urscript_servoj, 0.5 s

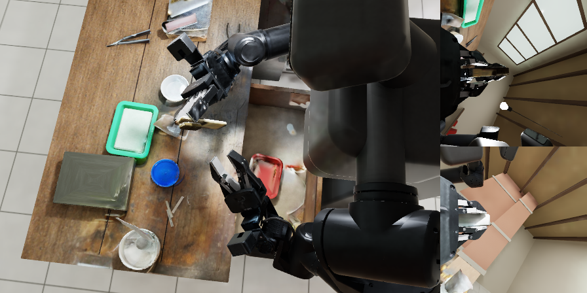R joints 15 -20 17 -115 -66 25 54, 298 5 294, 19 84 51, 73 23 -64, 31. L joints 44 29 -24 -116 57 -26 -49, 214 72 233, 59 -67 45, -76 -26 60, 41. Camera 203 248 948, 3 -28 -96, -99 -11 0
servoj([0.2605, -0.3480, 0.2937, -2.0028, -1.1573, 0.4361, 0.9373]) # right
rq_move(181) # right
servoj([0.7593, 0.5130, -0.4179, -2.0249, 0.9864, -0.4604, -0.8524]) # left
rq_move(156) # left

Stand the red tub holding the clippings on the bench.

servoj([0.2037, -0.5281, 0.2831, -2.0146, -0.9884, 0.4574, 0.9797]) # right
rq_move(255) # right
servoj([0.8204, 0.6183, -0.3200, -1.9271, 0.7503, -0.5117, -0.9013]) # left
rq_move(160) # left
